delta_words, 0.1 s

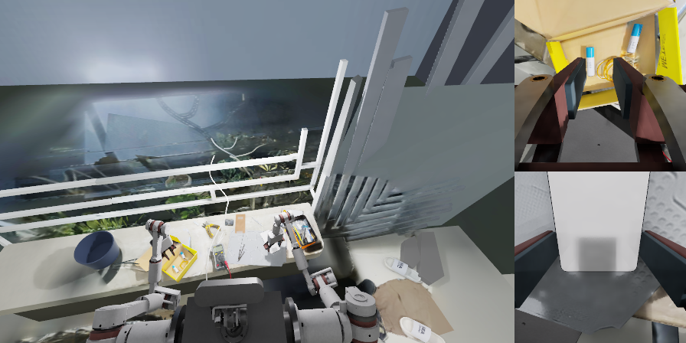R 103 1307 619, -1 100 1, 90 0 44, 67. L -461 1183 515, 0 100 0, 70 0 72, 24. Camera 1315, 0 72 69, 100 0 0

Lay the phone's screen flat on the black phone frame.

R right 1 up 1 near 6 cw 2 close 13 L tipaway 0 open 1
